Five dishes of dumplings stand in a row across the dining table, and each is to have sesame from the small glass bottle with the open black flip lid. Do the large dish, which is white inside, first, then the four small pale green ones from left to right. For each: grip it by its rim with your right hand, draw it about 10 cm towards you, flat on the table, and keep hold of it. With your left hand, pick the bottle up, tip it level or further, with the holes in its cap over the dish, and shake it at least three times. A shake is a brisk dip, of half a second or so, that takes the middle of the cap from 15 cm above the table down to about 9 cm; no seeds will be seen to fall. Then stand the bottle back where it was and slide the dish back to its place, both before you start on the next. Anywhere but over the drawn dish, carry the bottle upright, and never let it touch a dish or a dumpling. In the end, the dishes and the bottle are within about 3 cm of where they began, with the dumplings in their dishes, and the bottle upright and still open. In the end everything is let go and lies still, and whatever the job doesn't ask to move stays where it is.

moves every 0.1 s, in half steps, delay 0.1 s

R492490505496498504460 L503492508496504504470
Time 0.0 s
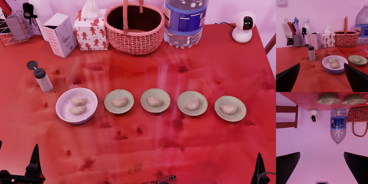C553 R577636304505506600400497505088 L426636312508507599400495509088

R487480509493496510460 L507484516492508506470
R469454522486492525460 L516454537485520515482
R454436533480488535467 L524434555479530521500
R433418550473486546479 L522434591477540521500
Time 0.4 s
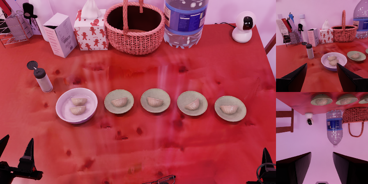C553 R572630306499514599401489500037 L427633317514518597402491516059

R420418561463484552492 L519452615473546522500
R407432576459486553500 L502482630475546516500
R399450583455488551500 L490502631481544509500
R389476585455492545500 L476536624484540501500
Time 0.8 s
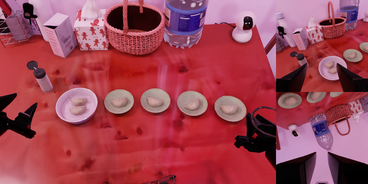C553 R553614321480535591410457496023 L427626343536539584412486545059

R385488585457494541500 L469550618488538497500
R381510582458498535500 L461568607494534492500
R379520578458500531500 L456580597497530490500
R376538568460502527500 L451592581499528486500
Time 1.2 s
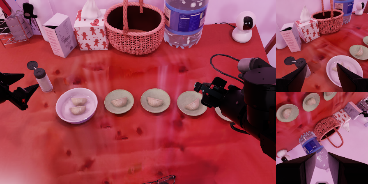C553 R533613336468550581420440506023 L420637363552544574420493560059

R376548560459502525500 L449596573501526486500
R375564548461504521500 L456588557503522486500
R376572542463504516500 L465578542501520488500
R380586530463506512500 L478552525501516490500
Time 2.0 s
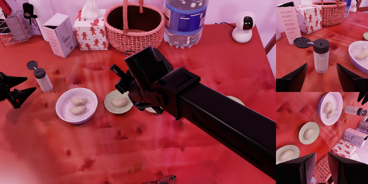C553 R486638350458573554434435537023 L406660379567537564431501573059

R399614492468510504500 L504506498
R417602491472508502500 L504508498
R431590490476508502500 L504508498
R454566495482506501500 L504506498
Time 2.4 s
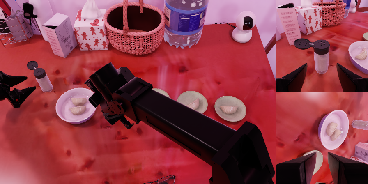C553 R467656349457580542437440550023 L406660379568537563432501573059

R468554496486506499500 L502504498
R486536497492504497500
R498524496494502496500
R504518500
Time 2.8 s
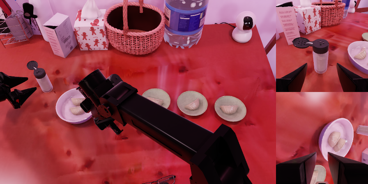C553 R461662348457582538439443555023 L407661379569537563432502574059

R504518502
R506520502
R506520502
R504516502
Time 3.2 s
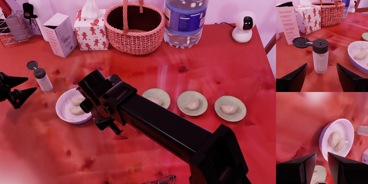C553 R461662348458583537439444555023 L407661379569537563432502574059

R502508500
hold
hold
hold
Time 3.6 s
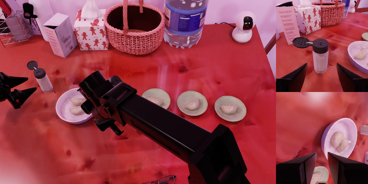C553 R462664348458583537438445556023 L407661379569537563432502574059

R494512506
R489522515
R481540521
R478550525
R481544521
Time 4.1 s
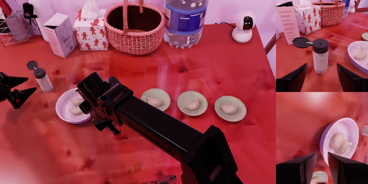C553 R458670352458583537439444556023 L407661379569537563432502574059

R489534515
R495514508500500500477
R498504504502500500477
R502504500500500500490
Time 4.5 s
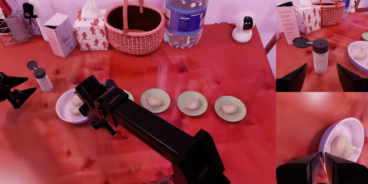C553 R456674354458583537439444556010 L407661379569537563432502574059

R502504502500500498490
R502504502500500498490
R502504500
R501502492
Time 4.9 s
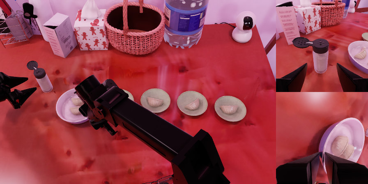C553 R456674354458583537439444556010 L407661379569537563432502574059

R501500484
R499498460
R498498438
R495498418 L510506507
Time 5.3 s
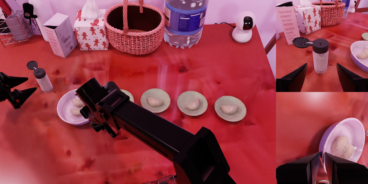C553 R458674351459583539440444557010 L407661379569537563432502574059

R486498405 L519514517
R482498407 L532524530
R500500500500500500490 L500500500
R500500500500500500490 L500500500500500500500
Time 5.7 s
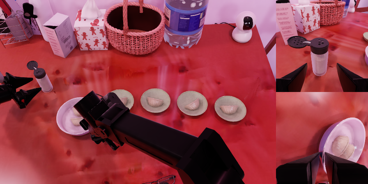C553 R458674340462584539439446557010 L411664381570537561433503575059

R499498512 L494496500
R508500503 L504500506
R506500504 L506498504
R506500504 L500496504
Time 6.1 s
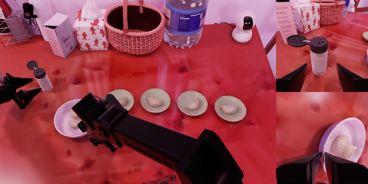C553 R457674341459582539439443556010 L409664381570536562433503574059

R506500504 L500498504
R506500504 L500498502
R506500504
R506500504
R504500504
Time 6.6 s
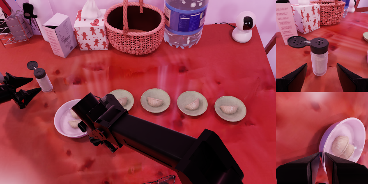C553 R457674341459582539439443556010 L409664381570536562433502574059

R504500504
R502500504
R502500504
R502496498
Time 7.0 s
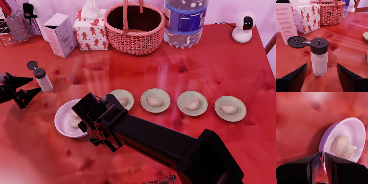C553 R458674341460583539439444556010 L409664381570536562433502574059

R499494492
R496494472 L506502508
R491494454 L511504515
R482494441 L522510527502498502500
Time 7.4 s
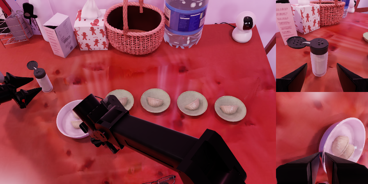C553 R460674339462583541440444558010 L411664382570536562433502574059

R476494435 L526514532
R472494442498492504491 L522514529
R473494452496492506491 L516510523
R476494469496492506491 L505504514
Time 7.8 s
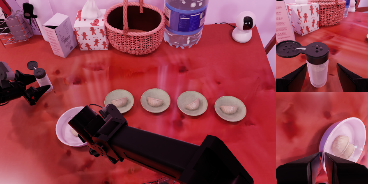C553 R460674332464583542440445558010 L416666386570536562433501575059

R477494477498492506491 L499502508
R479494481498492506491 L494502504
R479494481498492506491 L494502502
R479494481498492506491 L494502502
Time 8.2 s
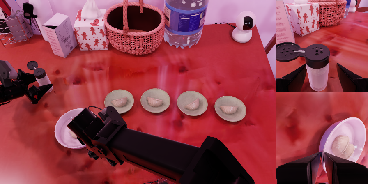C553 R459674331464583542440445558010 L417666387570536562433501574059

R479494481498492506491 L496502502
R481494485498494504491
R483494487498494504491
R488494493498496504491
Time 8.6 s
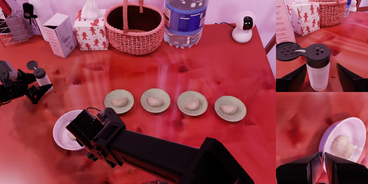C553 R458674330463583541439445557010 L416666387569536562433501574059

R490494499
R492494501
R492494501
R494494502
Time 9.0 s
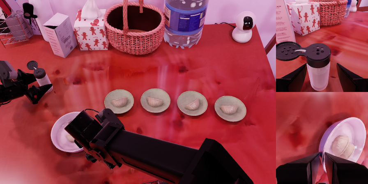C553 R457674329462583540438445556010 L416667387569536563433501574059

R496496502
R498496504
R498496504
R498496504
R498496504
R498496504
R498496502
hold
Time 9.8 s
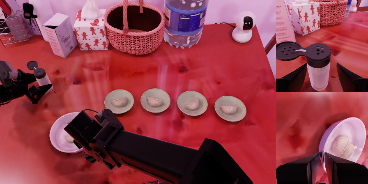C553 R457674328461583539439445556010 L416667387569536563433501574059

hold
R500498504
R500498504
R500498502
L496502502
L492506505
L494506502498500500460
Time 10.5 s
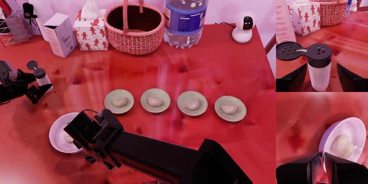C553 R456674328461583539439445556010 L416667388569536563432501574059

L498504500498500500460
L502500498500502500460
L502500498500502500462
L502500498500502500462
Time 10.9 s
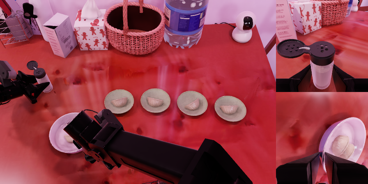C553 R456674328461583539439445556010 L415667388569536563432501573038

L502500498500502500462
L502488498
L502474498
L504442494
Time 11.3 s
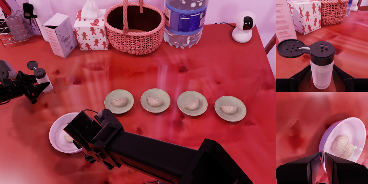C553 R456674328460583539439444556010 L415667388569537562433502574038

L506408494
L525404456506496500490
L547420419504490500490
L561456394502488500490
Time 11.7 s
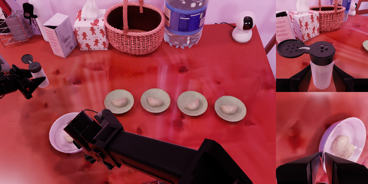C553 R456674328460583539439444556010 L419654379567537564430503571038

L569474387504486500490
L567486386506486500490
L563484388506484500490
L554480404508486501490
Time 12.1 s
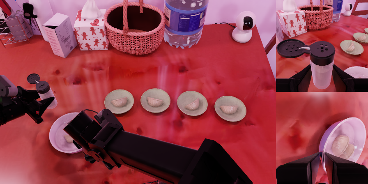C553 R456674328460583539439444556010 L432653355562538569425503566038

L545482419508488501490
L527484450506490500490
L518484471506492500490
L507484490506494500490
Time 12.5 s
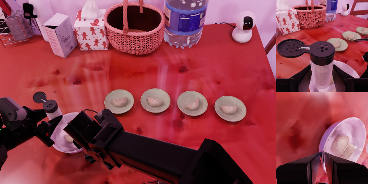C553 R456674328461583539439444556010 L439652342557538572421502561038

L502486498506498500490
L498486504506498500490
L500486504506500500490
L500486504506500500490
L500486504506500500490
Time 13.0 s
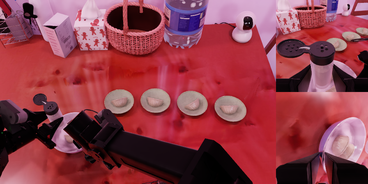C553 R456674328461583539439444556010 L439652342557538573421502561038

L500488502
L500492502
hold
hold
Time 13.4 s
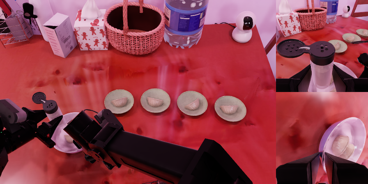C553 R456674328461583539439444556010 L439650342557536574421501561038

hold
L501498508513508517490
L501498516526516536490
L492492525550530565490
L482488529564538586490
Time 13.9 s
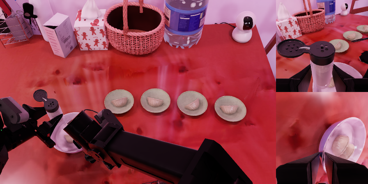C553 R456674328461583539439444556010 L439649344557536574426483565038

L482480529572544598490
L486476529572546600490
L498470524572548600490
L503468520571546600490
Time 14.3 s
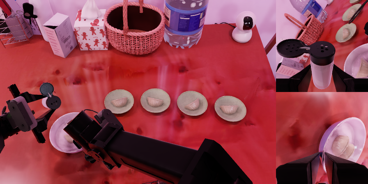C553 R456674328461583539439444556010 L436643351555535576479418553038

L511464513571546600490
L517462509573546602490
L516470505560536584490
L514482501544528565490
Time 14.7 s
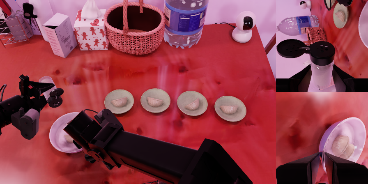C553 R456674328461583539439444556010 L438636353556534576536408515038

L506532500522514537490
L502576498507506516490
L498610498
L498608502
